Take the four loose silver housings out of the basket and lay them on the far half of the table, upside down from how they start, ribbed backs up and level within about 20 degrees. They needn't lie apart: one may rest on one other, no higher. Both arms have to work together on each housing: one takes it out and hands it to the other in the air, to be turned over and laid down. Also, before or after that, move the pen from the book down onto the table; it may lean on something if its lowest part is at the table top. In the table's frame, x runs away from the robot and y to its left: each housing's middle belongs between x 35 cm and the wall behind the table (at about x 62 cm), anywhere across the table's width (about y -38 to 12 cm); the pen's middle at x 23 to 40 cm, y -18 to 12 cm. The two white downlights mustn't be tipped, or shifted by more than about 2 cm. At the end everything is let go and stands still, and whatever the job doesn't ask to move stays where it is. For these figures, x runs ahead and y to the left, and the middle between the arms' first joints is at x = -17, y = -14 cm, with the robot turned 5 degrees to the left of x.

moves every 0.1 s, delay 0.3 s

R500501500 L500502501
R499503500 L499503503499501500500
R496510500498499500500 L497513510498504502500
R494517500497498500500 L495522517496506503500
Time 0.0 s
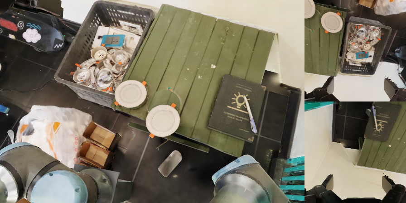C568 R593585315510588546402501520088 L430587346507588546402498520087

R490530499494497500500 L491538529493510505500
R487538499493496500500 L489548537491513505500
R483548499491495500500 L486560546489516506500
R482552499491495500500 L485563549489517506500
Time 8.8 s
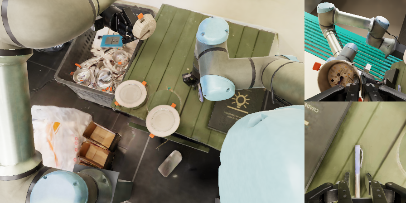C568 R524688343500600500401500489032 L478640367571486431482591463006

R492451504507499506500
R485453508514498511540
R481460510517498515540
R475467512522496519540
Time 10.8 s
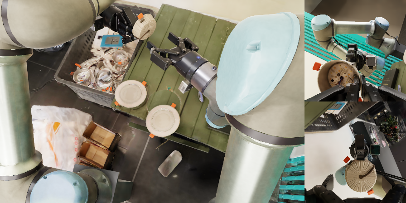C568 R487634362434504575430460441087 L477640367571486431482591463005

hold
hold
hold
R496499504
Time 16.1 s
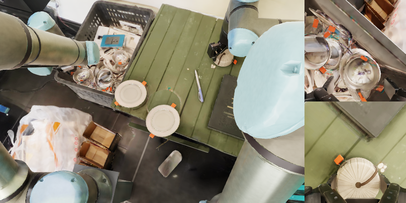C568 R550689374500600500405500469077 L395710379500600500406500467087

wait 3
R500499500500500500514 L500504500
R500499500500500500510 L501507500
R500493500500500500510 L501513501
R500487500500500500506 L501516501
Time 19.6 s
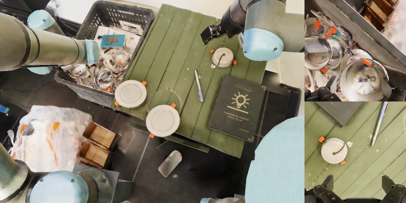C568 R535657372477594527407486467087 L396705379500600498405500468081

R464484493519500517500 L555443493482514479490
R464484493518500517500 L562454492480515475490
R464484493518500517500 L564458491481515473490
R464485492518500517500 L565460491481515471490
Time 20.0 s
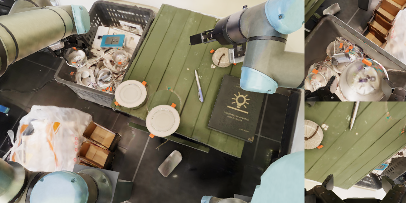C568 R522651370459577548411476462087 L408680377514597483403510477081

R464485492519500517500 L565459492482514470490
R464485492519500517500 L564459492483513470490
R464485492518500517500 L564459492484511469490
R464485491518499517500 L564459492485510468490
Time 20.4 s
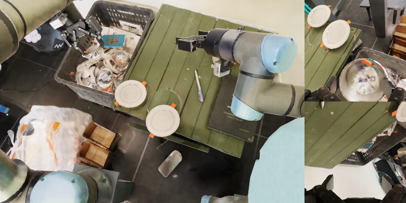C568 R509644368445554564417467455087 L431665374539580455408539489081

R465485492517499517500 L564459493485509467490
R469487493516500515500 L563460493486507467490
R472488494514500513500 L561461493486505467490
R479492495511500510500 L552466494489503472490
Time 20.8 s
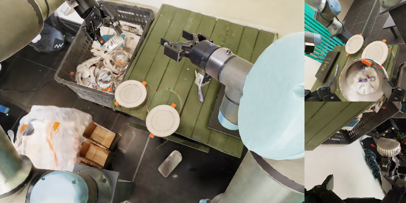C568 R496638365436524573424463446087 L454649371557550435428569490081

R483494496508500508500 L543472496491502476490
R491498498504500505500 L527482498495501485490
R494499499503500503500 L517489499496500491490
L507496499499500497490
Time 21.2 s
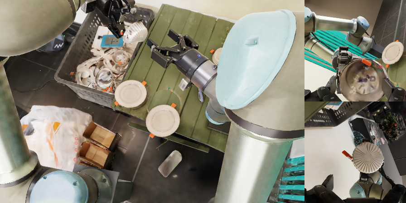C568 R487633363434501575430461440087 L475636368565514425458589481081

L503499500
hold
hold
hold
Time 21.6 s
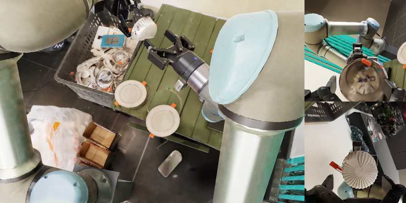C568 R485632363434496575432461438087 L481632368566504425468592477081

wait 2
R496499503
R493499506
R486498513
R483498517
R483498517
R487499514
R492500509
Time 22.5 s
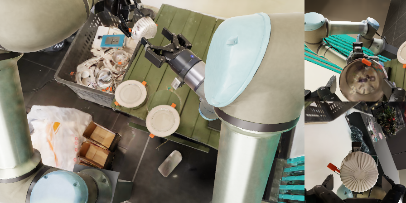C568 R482632366434496575432461438087 L481632368566504425468592477081

R494500507
R497500503
R498499502
R500500500500500499460
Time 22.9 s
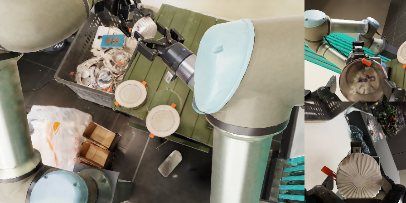C568 R478632370434496575432461438087 L481632368566504425468592477081

R500500500500500499460
R501499500500500500460
R500498500500500500460
R500498500500500500460
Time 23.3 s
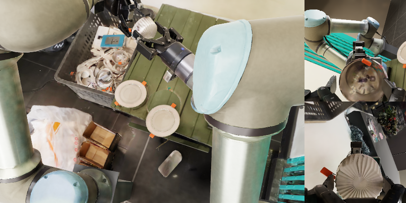C568 R477632371434496575432461438082 L481632368566504425468592477081

R500499500500500500460
hold
hold
L500501500500500500514
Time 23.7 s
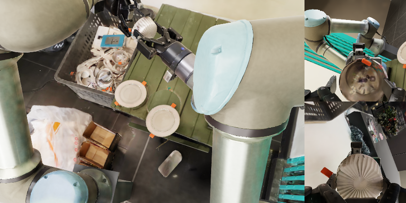C568 R477632371434497575432461438078 L481632368566504425468592477081

L500501500500500500507
R501499499 L494500508500500500507
R502500498 L487500515500500500505
R506502495 L480501520501500501500
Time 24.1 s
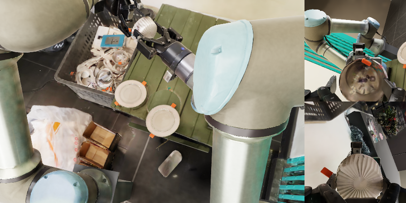C568 R477632371434497575432461438078 L481632368566504425468592477082

R508502493 L478503519502500501500
R512505495496500496490 L477512512508500506500
R513508499493500494490 L477520505512500510500
R519516505486500488490 L470532499520500517500
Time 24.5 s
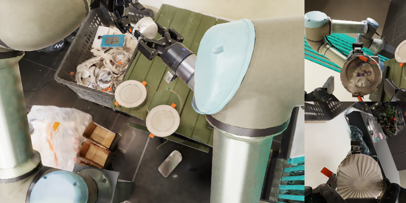C568 R478632369434496575432461438078 L476632373566505425468592477087

R523522508482500485490 L464537499524500519500
R529527511477500479490 L458543498529501522500
R531529512476500478490 L457543498529501523500
R533529512475500477490 L456544499529501524500
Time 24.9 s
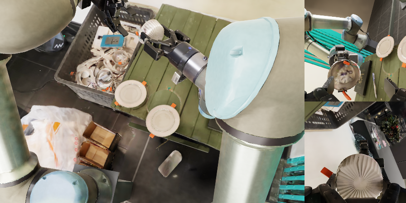C568 R483636370434511575428461442078 L467641375564527427455589493087

R534530512474500477490 L456544500529501524500
R534529512474500477490 L456544499529502523500
R534529512474500477490 L456543499529502524500
R533529511475500477490 L457544499528502524500
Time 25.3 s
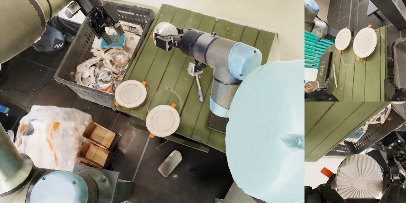C568 R495646374443550565418466454078 L451657375549567444432569524087

R534529511474500477490 L457545500528502524500
R534530511474500477490 L461551500525502521500
R534532510473500477490 L465557500523502519500
R530538509476499479490 L477556500515501513500
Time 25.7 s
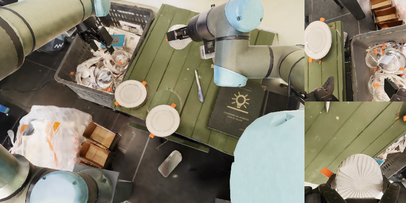C568 R507656378462582544410477464078 L435674375524593473417534545087

R528543508478499480490 L484552499510501509500
R521544506483499485490 L494544500504500504500
R516541504487500489490 L497541499
R508536501493500495490 L501532499
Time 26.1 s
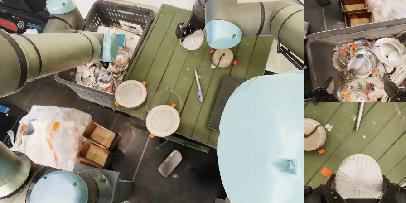C568 R519668382487598515405493468078 L423693375502600498414503551087

R504533499496500497490 L500527499
R500524499 L500515499
R500519498 L500507499
R499512498
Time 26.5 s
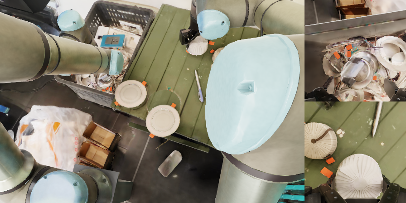C568 R524682384500600501405500469078 L422707375500600500414500551087

R500510497
R500506498
R500505498
R500503498
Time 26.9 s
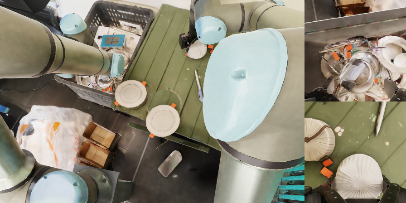C568 R525687384500600501405500469078 L422710375500600500414500551087

R500502498
R500502498
R500502498
R500502499
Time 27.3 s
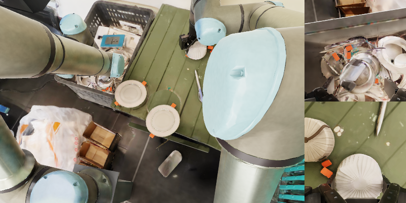C568 R525688384500600500405500469078 L422710375500600500414500551087

hold
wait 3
R500499500500500500514 L500504500
R500499500500500500510 L501508500
R500494500500500500510 L501514499
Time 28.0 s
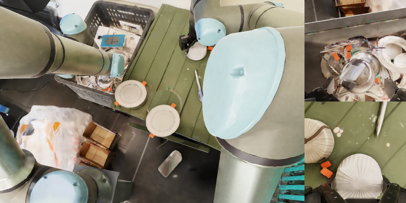C568 R525689384500600500405500469078 L422710375500600500414500551087

R500488500500500500506 L501518499
R500476500 L500518499
R500468501 L500517499
R500462501 L500513499
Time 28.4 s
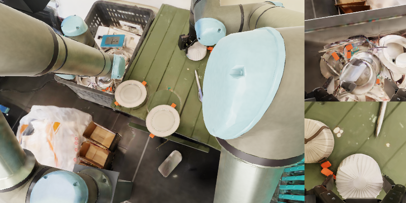C568 R525688384500600499405500468087 L422712375500600501414500551087

R500461501 L500511499
R500469500 L500509499
R500477500 L500509499
R500490500 L500508499
